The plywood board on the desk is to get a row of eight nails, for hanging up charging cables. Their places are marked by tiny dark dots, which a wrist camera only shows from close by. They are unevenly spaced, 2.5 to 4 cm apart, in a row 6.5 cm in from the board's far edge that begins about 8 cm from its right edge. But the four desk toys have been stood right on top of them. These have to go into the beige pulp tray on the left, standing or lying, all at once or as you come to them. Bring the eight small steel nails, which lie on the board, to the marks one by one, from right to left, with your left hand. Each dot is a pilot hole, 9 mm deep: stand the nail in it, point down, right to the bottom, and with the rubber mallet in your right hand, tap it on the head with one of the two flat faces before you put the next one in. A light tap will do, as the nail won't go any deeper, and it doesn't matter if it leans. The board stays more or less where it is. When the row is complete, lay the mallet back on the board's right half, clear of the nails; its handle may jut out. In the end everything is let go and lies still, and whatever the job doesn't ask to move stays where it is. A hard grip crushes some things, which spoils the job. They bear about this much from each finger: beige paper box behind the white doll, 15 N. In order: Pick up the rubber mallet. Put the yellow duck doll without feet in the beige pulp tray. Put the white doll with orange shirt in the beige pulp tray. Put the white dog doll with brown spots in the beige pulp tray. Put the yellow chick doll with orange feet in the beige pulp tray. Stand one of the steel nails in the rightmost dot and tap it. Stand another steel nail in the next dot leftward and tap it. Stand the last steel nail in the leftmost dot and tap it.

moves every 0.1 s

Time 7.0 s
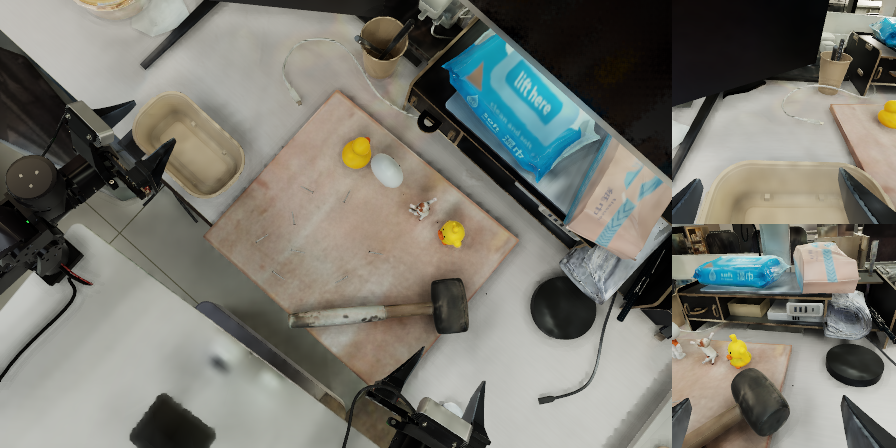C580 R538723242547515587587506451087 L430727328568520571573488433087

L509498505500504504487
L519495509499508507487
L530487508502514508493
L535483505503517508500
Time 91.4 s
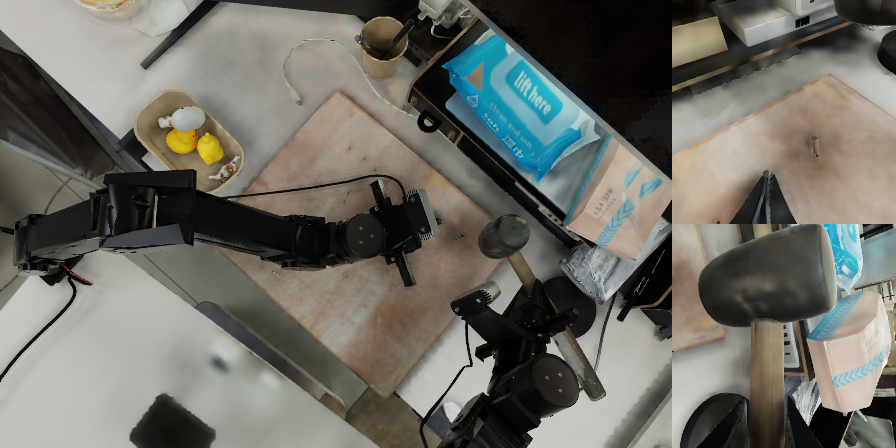C580 R566723269533550580551419529020 L538753296587541528531500405001

hold
hold
hold
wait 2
L499502500
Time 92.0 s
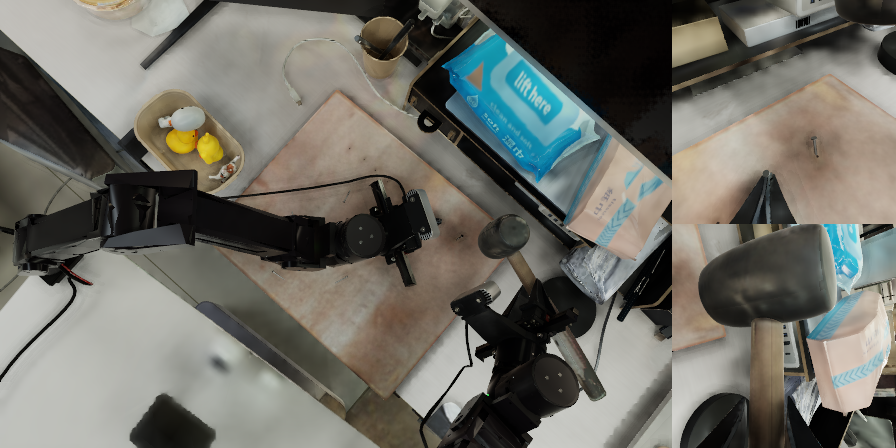C580 R566723269533550580551419529020 L538753296587540529531500405001

L499504500
L500504500500500500514
L500502500500500500512
L500500500500499500508
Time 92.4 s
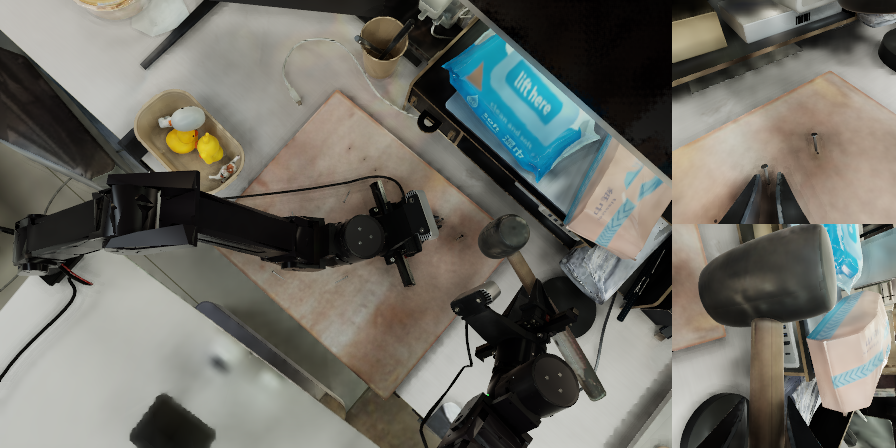C580 R566723269533550580551419529020 L538754296587540529531500405011

hold
L496498499504505503500
L493496497508511506500
L491495497510515509500
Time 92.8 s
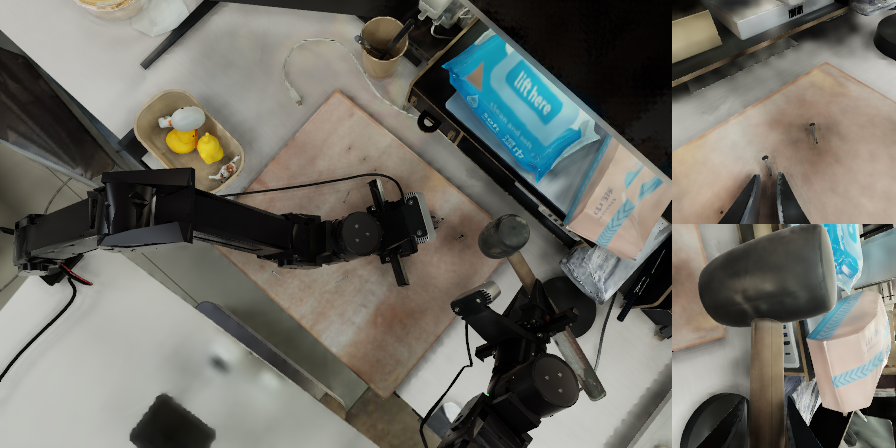C580 R566723269533550580551419529020 L537754296587542527527505404012

L492493497511517510500
L492494497512518510500
L491495498512518510500
L490496498512518510500
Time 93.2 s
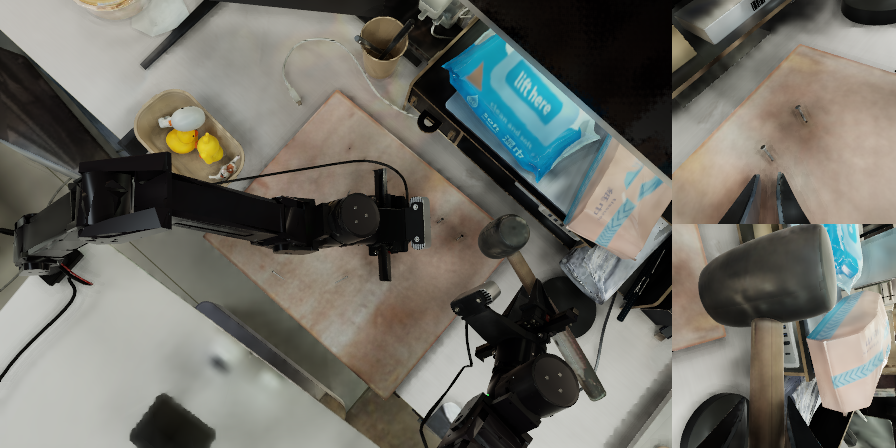C580 R566723269533550580551419529020 L534752296585550515506520402012

L489495498512518510500
L489495499512519510500
L488495499512519510500
L488495501512518509500
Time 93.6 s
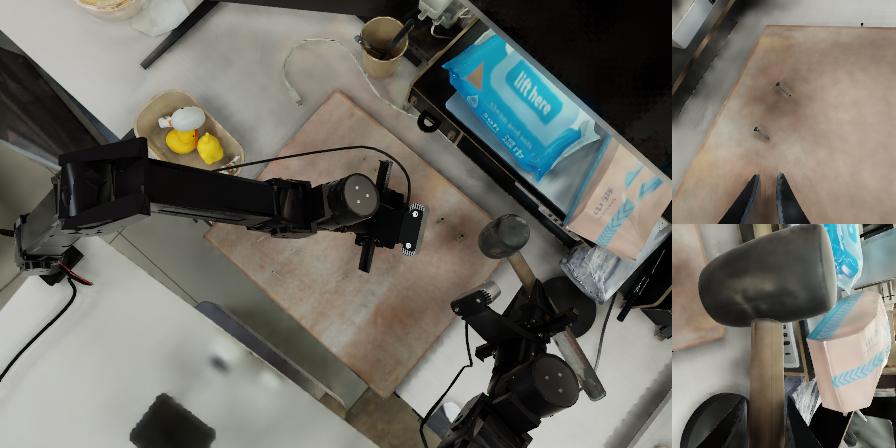C580 R566723269533550580551419529020 L529751296580560504479534409012

L488495501512518509500
L488496502512518510500
L487496502512519510500
L486496501511519510500
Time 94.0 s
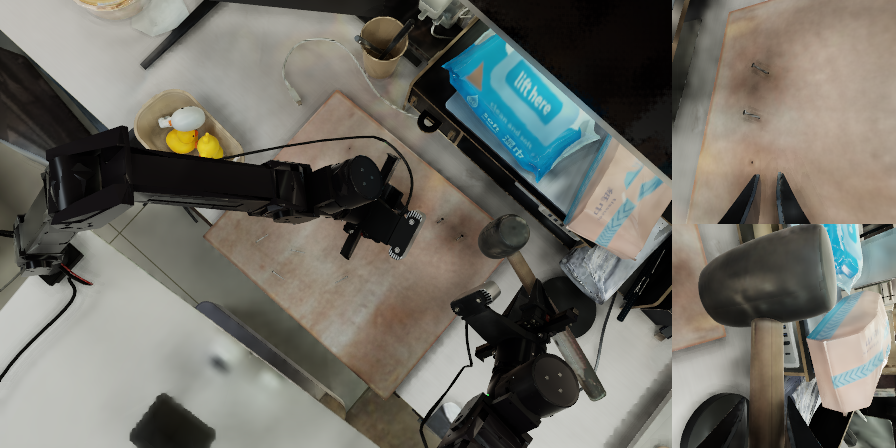C580 R566723269533550580551419529020 L525750298571570498455543421012

L486496502511519510500
L486496502511519510500
L485496502511518510500
L485496502511518510500
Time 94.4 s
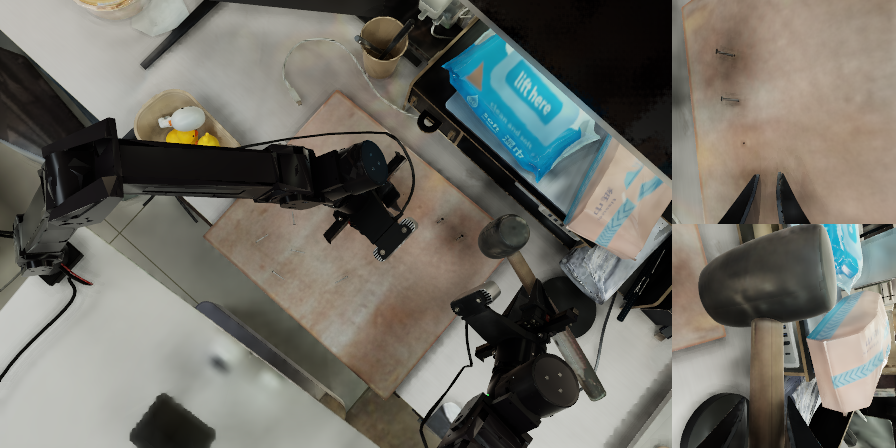C580 R566723269533550580551419529020 L521749300561579494434546440012

L485495502510519510500
L485496502510519510500
L484498502510518510500
L483500502511518511500
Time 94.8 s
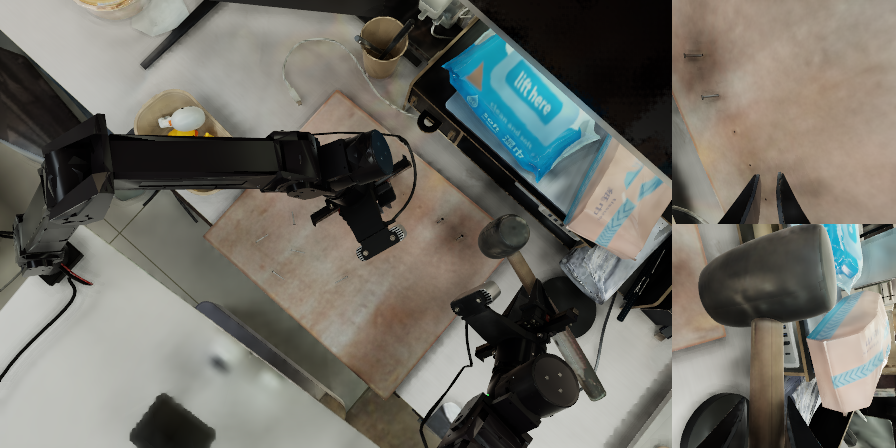C580 R566723269533550580551419529020 L517747301550586493419544462012

L483501504511518511500
L483501504511518512500
L482501504511518512500
L482501504511517512500
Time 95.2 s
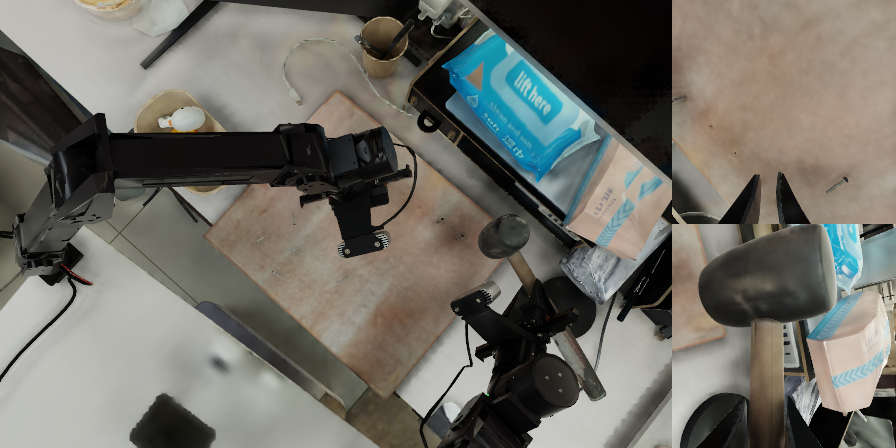C580 R566723269533550580551419529020 L513746303539592496409538484012

L482501503511518512500
L483501503511518511500
L482501503511518512500
R490505510 L484501503511517512500
